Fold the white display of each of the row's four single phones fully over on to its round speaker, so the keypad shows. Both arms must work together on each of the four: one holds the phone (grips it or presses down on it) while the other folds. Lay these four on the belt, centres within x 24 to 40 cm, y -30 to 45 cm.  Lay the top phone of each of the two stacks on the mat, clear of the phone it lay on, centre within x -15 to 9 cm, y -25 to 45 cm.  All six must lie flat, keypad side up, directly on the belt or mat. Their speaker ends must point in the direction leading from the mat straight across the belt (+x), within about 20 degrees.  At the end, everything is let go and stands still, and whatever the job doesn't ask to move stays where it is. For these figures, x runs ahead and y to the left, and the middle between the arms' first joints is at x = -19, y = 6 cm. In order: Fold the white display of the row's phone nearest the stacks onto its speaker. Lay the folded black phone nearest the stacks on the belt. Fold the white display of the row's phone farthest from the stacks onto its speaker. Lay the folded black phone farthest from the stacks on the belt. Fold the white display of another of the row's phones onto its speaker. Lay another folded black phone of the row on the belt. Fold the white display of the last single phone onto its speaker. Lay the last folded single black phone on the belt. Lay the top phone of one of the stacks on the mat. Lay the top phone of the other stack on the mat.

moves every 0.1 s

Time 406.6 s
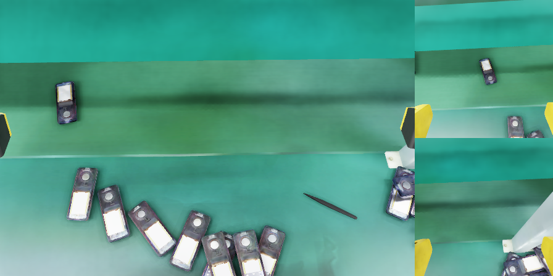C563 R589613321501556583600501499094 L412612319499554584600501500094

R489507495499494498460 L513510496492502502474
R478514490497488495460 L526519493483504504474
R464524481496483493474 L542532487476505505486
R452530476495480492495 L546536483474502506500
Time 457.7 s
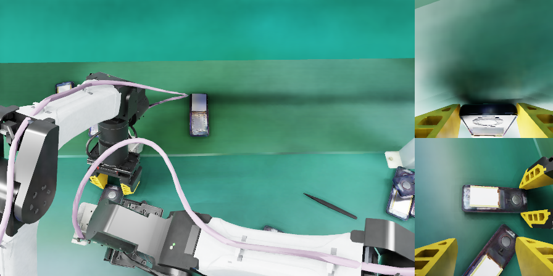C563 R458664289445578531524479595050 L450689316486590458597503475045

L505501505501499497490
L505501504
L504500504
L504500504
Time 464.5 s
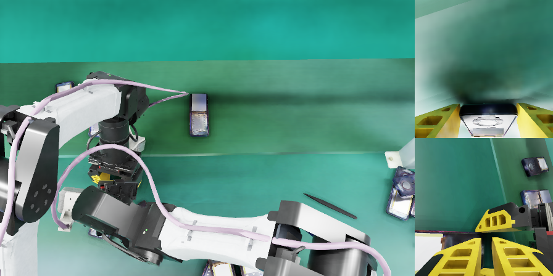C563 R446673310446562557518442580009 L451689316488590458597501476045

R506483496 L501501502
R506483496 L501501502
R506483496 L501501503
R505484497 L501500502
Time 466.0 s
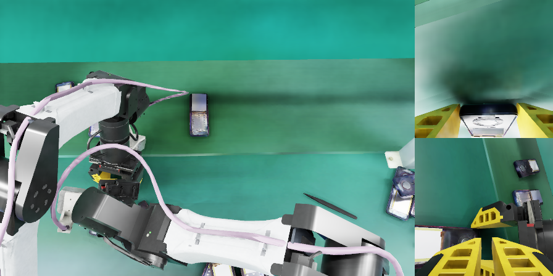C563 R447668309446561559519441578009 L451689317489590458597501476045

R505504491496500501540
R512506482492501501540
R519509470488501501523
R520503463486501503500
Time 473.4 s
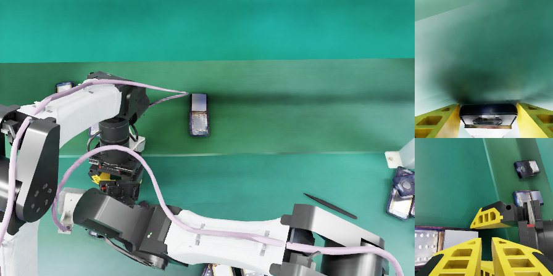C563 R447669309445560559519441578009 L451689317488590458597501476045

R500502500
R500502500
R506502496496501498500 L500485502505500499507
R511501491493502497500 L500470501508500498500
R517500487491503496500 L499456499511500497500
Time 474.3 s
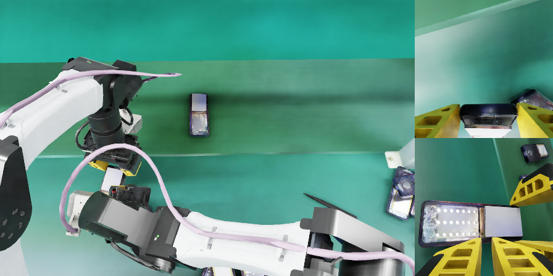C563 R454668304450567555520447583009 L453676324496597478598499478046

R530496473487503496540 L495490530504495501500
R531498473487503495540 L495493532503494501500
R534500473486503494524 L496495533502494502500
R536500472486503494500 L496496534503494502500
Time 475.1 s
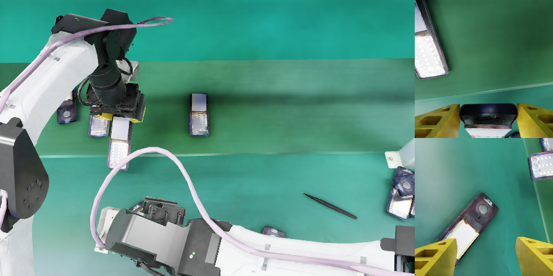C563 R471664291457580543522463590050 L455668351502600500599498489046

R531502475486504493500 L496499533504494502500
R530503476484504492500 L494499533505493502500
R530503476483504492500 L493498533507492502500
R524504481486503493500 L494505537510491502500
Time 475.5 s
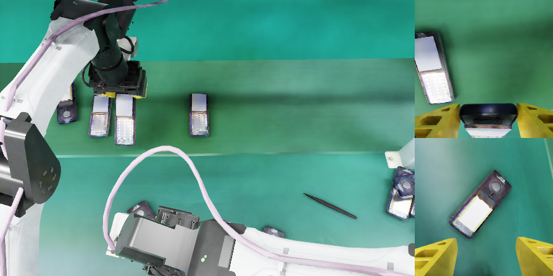C563 R478664286462586534523473594050 L456664364503599512600498496046

R518502487490502495500 L496512540512491502500
R512501492493502496500 L497515533509493502500
R509500495495501497500 L498523528505496502500
R507499496496501498500 L499527523502497502500
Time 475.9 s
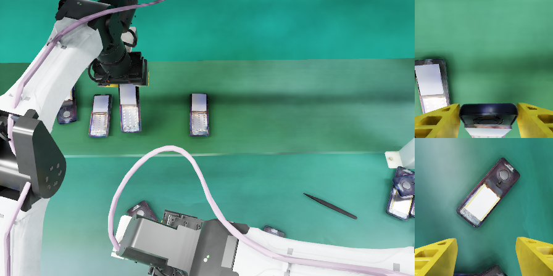C563 R480665284465589530523477595050 L456667372502598521600498502046

R506498497497501498500 L497537521
R505498498 L495543519
R502497499 L493536514
R500496500 L492534512
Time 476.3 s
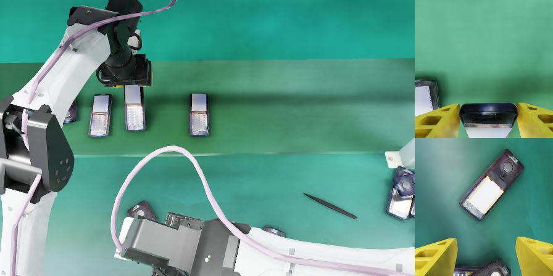C563 R482665282467590528523479595050 L457675377502597523600498503046

R498496501 L493535510
R498497501 L493538510498500502500
R498498501 L493534508497500502500
L494532505497501502500
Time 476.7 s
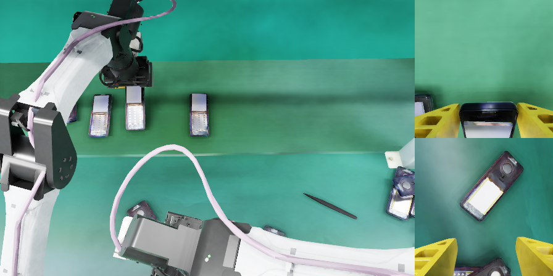C563 R482664282467590528523479595050 L457679380502597524600497503046

L494530504497501502500
L494530503496501503500
L494529503496501503500
L495527499495501503500
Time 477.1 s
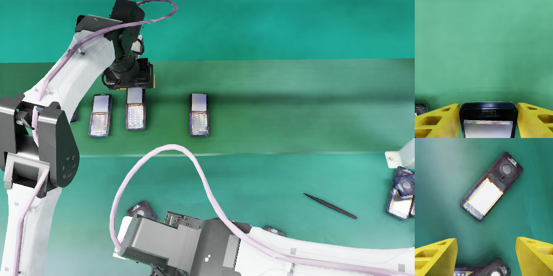C563 R482664282467590528523479595050 L457683381502597524600497504046

L495524495494501503500
L496522491493502503500
L496522490493502503500
L496522490493502503519
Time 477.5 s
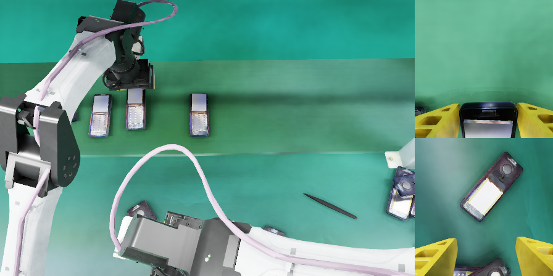C563 R482664282467590528523479595050 L457683381502597523600498504049

L496522490493502503519
L496522490493502503512
L496522490493502503500
L496519490493502503500
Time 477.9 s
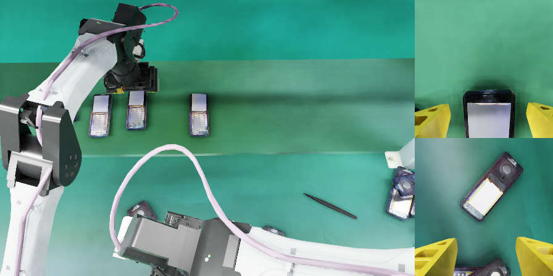C563 R482664282467590528523479595050 L456687380501598520600499503064

L497512493495502503500
L498503497
L499497501
L500497502
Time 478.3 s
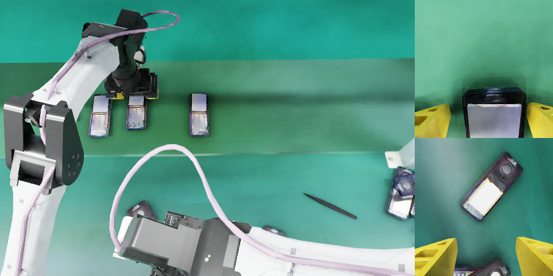C563 R482664282467590528523479595050 L456689378499599516600501502064

L500497503
L501497503
L501497503
L501498503
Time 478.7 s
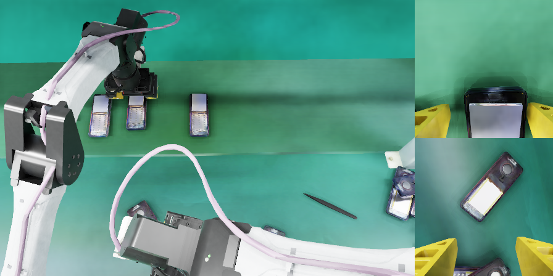C563 R482664282467590528523479595050 L455689378499599516600501502064

L500498502
hold
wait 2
L501477500502499499500
L501454501504499498500
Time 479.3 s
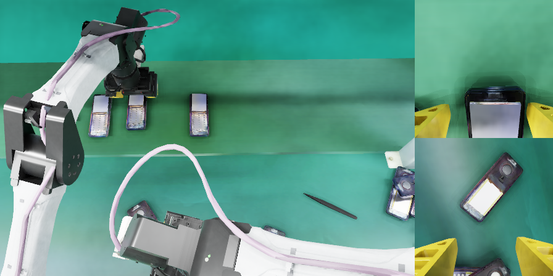C563 R481664283466590528523479595050 L455687378499599517600501502064

L501444491502496498505
L501442479500493497505
L502454453494488496500
L503462435491483495500
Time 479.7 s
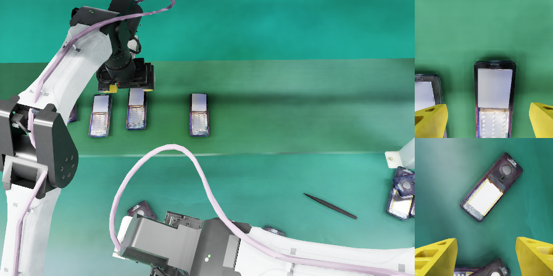C563 R481664283466590528523479595050 L454677372498599514600501508068

L509472423489480493500
L514479423490479492500
L515485425491477491500
L514489426491476491500
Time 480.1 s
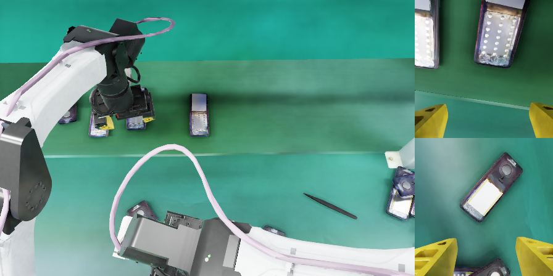C563 R481664283467590528523479595050 L457673346500600499597500525068

L513490427491476491500
L514489427491475491500
L514491427491475491500
L514494428490475491500
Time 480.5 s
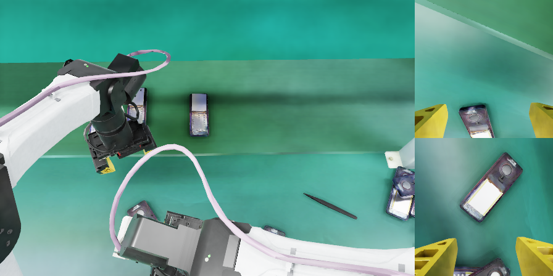C563 R481664283467590528523479595050 L460673323506599489590499544068

L513498436490475491500
L511500446489475491500
L508507464489481493500
L505513478490487494500
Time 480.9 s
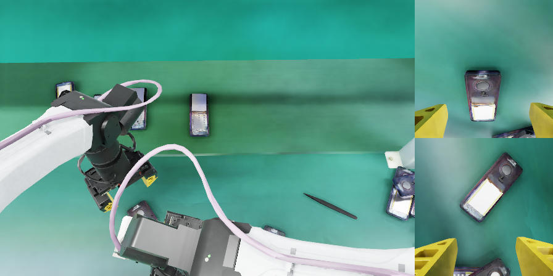C563 R481664283467590528523479595050 L462675308514597481580501560068

L504515487492492494500
L502517489492495495500
L500513490493496497500
L499507492495497498500
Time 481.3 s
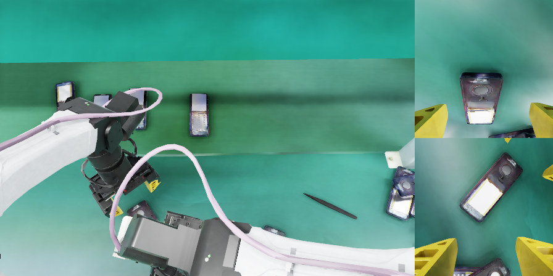C563 R481664283467590528523479595050 L463679306518596477578501562068

L499502492496497498500
L498501491496498499500
L498501491496498499500
L497501491496498499500
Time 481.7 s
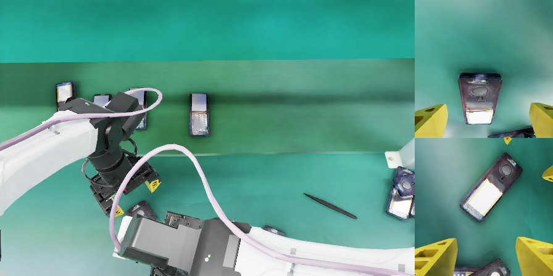C563 R481664283467590528523479595050 L463680306519595476578501563068

L497500492497498499500
L498499494498498500500
L499498497
L500497498
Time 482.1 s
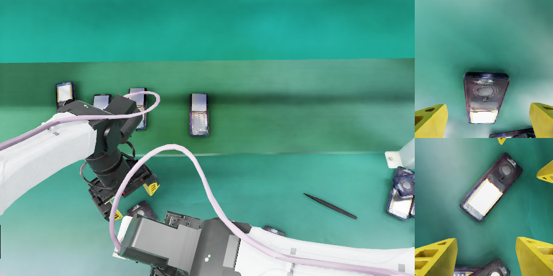C563 R481664283467590528523479595050 L463680305519595474577502564068

L500497499
L500497499
L500497499
L500497499
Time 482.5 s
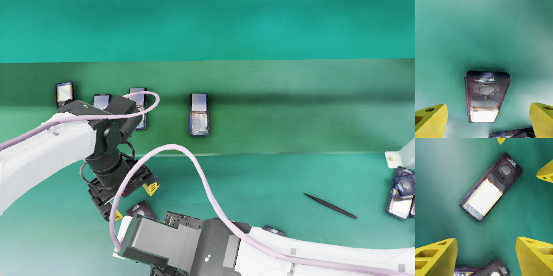C563 R481664283467590528523479595050 L463680304520594474576502564068

hold
hold
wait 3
L501508502498503498500
L502516504496505496500
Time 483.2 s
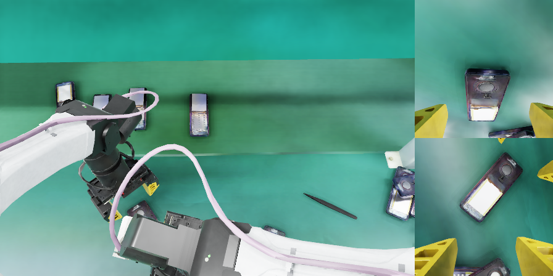C563 R481664283467590528523479595050 L463680304520594474577502564068

L502521503494507494500
L502525504494508494500
L503521506496508494500
L504518506498507494500
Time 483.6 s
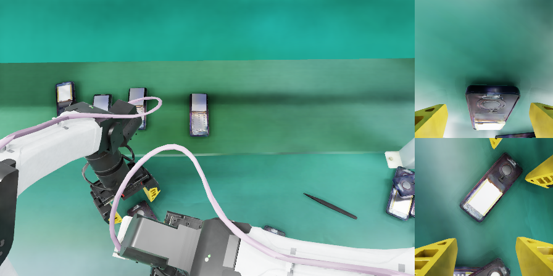C563 R481664283467590528523479595050 L463686303521591465580504560068

L502513505499506496500
L501510504500504497500
L501507504500503498500
L501507504
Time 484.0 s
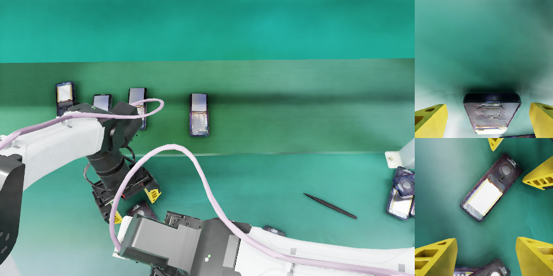C563 R481664283466590528523479595050 L463687303522591464582503557068

L500507504
L500507504
L501507504
L501507504
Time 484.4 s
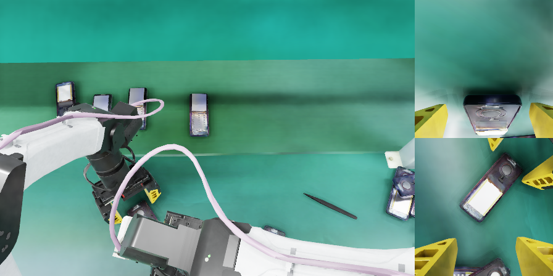C563 R481664283466590528523479595050 L463688303522591464582503557068

L501505504
L501502504
L502499504
L501499503
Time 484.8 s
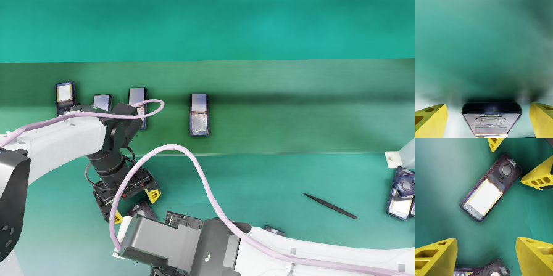C563 R481664283466590528523479595050 L463689304522590464583502556068

L501499502
hold
hold
hold
hold
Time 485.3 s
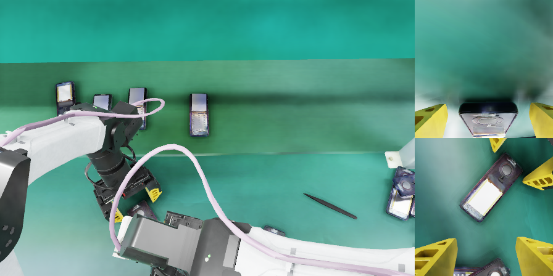C563 R481664283466590528523479595050 L463689304522591464583502556068

L500500499500500500462
L500500499500500500462
L500500499500500500478
L500500499500500500486
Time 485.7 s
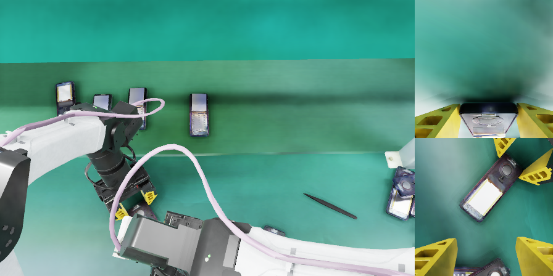C563 R481664283466590528523479595050 L463689304522591464583502556045

L500500499500500500486
L500500499500500500486
L496496496499505503490
L493491494498511505490
L495486494498518505490
L497484494498524504490
L503484494497527504490
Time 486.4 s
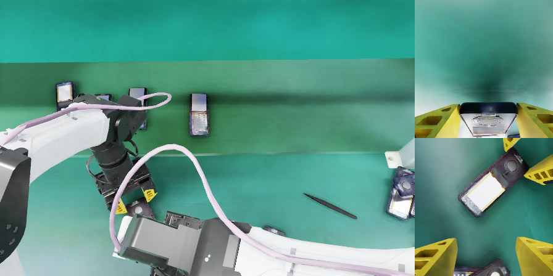C563 R481664283466590528523479595050 L463685306516591463590502544045

L505485494496528504490
L508489496496528504490
L509493496496528503490
L509497496496528503490
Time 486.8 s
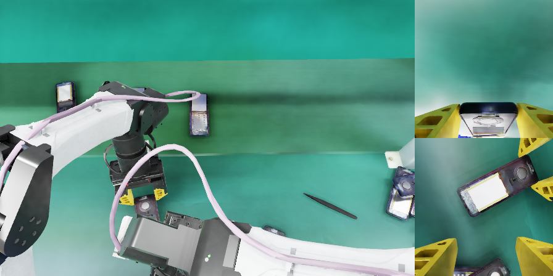C563 R481664283466590528523479595050 L468683308505591459598503519045

L508500496496529504490
L504503496496529504490
L500505496497528504490
L496505495497527503490
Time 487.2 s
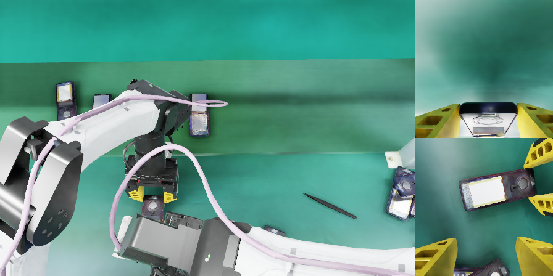C563 R481664283466590528523479595050 L472685308494591458600503493045

L494505495497525503490
L494506496498519503490
L494508496499512503490
L494508496499507503490
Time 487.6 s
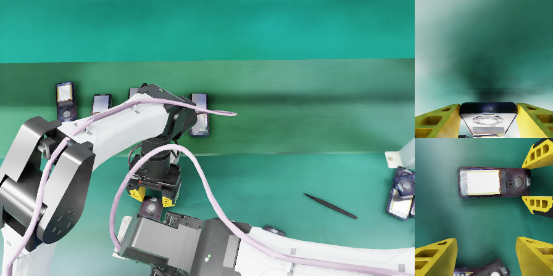C563 R481664283466590528523479595050 L471687308488590459597503477045

L495510496499505502490
L495509495499504503490
L498507497499502501490
L500504500499500500490
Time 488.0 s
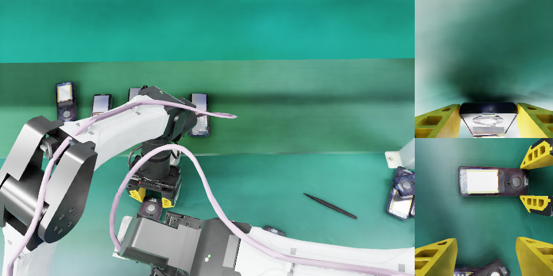C563 R481664283466590528523479595050 L471688308487590459597503476045

L502503501499499498490
L501502500
L502502499
hold
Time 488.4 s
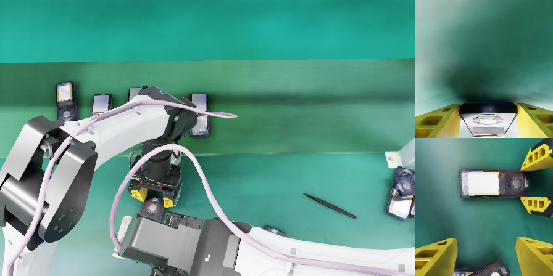C563 R481664283466590528523479595050 L472688309489591459597501476045

hold
hold
L499501499
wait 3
R494507502
R487514505
R479522508
R475527510
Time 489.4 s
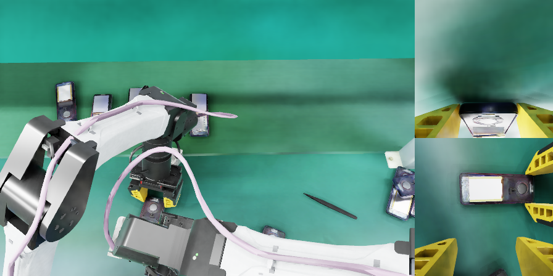C563 R478669284468591528523479595050 L472689309489590459597501476045

R474525511
R473522511
R474518510500500503500
R476517509
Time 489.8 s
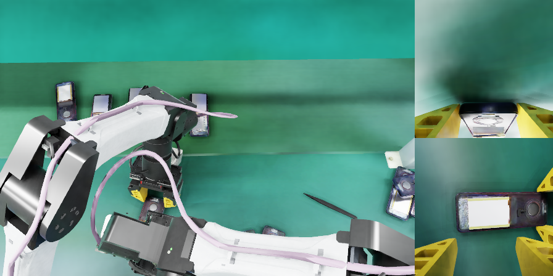C563 R471677287468591528524479595050 L472689309489590459597501476045

R480515507
R483514506
R487511504
R490508503
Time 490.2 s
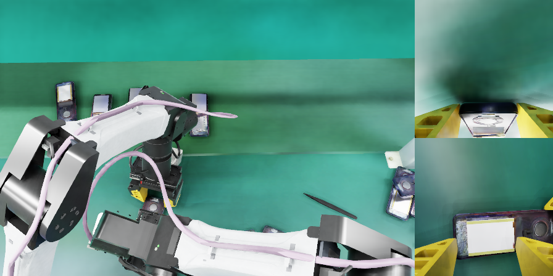C563 R466681288467590529524479595050 L472689309489590459597501476045

R494505502
R496503501
R497503501
R498503500
R498503500
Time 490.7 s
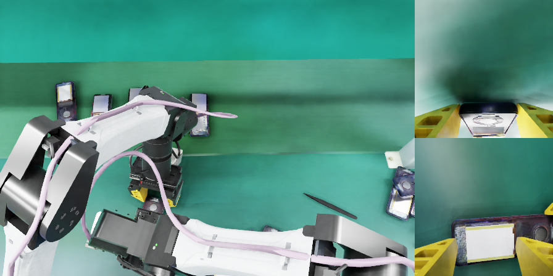C563 R465682289467590529524479595050 L472689309489590459597501476045

R498503499
R499502499
hold
hold
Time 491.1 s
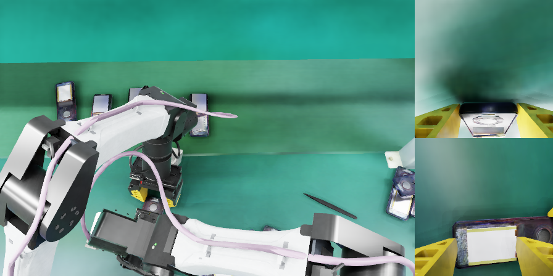C563 R465682289467590528524480595050 L472689309489590459597501476045

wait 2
R502510500500500498500
R504519499499500495500
R505521499499500495500
R506519498499500495500
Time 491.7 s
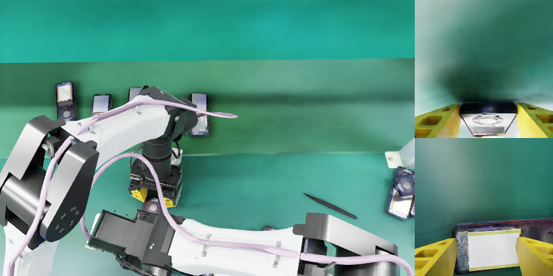C563 R465684289468591527523480595050 L472689308489590459597501476045

R505516504502500498500
R503515511505500501500
R505511513506500500500
R508509515508501498500
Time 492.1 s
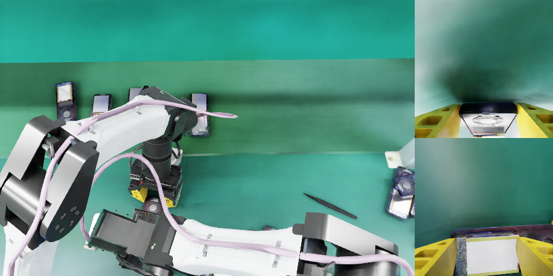C563 R463684290465589529522478595050 L472689308489590459597501476045

R510506515507502497493
R512504514507502495493
R512501509505502495489
R512497510506503495492
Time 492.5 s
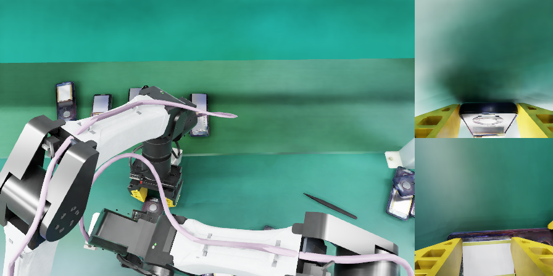C563 R463684290464588530521477595039 L472689309489590459597501476045

R512492509505503497483
R512487509504503498487
R513482513505504499483
R514477517506504500489
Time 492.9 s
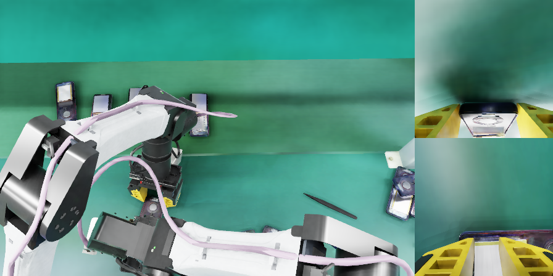C563 R462684288463589527519479596018 L472689309489590459597501476045

R516474523509504500489
R518471530512505500494
R519474537517506498500
R521477543522507497500
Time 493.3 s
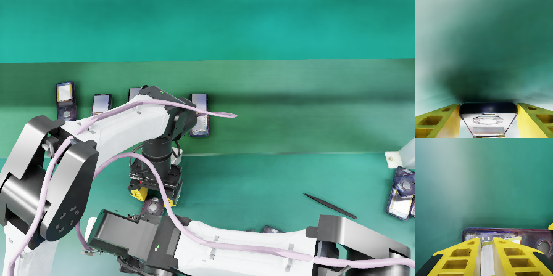C563 R462680287460588526515478596010 L472689309489590459597501476045

R522482546526508495500
R523484550531509494500
R524485552534511493500
R524485554537512493500
